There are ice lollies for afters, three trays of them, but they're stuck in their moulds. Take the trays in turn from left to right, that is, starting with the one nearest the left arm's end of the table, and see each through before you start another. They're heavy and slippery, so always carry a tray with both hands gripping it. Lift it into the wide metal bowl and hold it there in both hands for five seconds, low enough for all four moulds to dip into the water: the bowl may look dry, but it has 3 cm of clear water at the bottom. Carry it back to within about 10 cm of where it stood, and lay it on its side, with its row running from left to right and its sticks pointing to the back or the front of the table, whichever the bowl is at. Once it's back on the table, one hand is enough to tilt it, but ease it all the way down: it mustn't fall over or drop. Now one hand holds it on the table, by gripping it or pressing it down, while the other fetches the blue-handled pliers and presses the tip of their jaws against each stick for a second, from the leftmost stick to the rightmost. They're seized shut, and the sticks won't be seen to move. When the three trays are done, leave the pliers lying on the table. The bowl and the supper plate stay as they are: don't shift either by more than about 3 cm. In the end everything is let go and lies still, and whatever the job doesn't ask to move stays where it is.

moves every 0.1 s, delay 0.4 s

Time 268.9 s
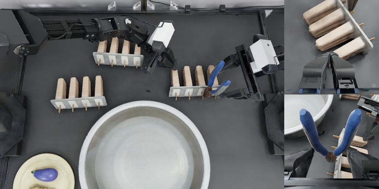C573 R550664309418555485482500598059 L530687331574558467459500409000

R496493504 L500502497
R497494503 L500502497
R498496502 L500502497
R499498501 L500502497
L500502497
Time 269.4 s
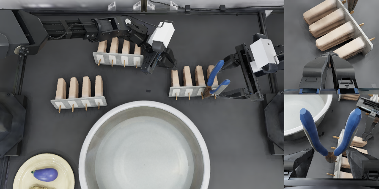C573 R550664309417554485483500599059 L530687331574558467459500409000

L500502497
L500502497
L500502497
R501501499 L500502497
R502503499 L500502497
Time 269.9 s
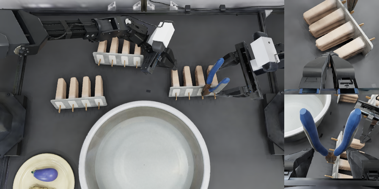C573 R549663310416553486483499599059 L530687331574558467459500409000

R502505499 L500502497
R502507499 L500502497
R504509497 L500503497
R506512496 L500502497
R507512495498501498490 L500502497
R506510496497501498490 L500502497
R505508497498501498490 L500502497
R504507497 L500502497
